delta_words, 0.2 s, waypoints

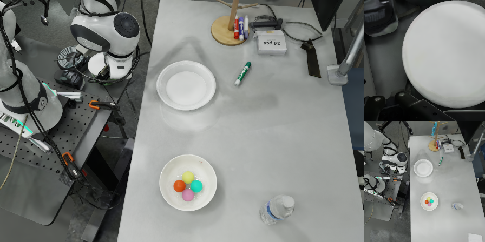R -258 897 654, -33 91 23, 55 -1 84, 88. Camera 985, 0 89 45, 100 0 0

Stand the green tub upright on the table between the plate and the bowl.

R left 1 up 1 tipaway 0 close 1
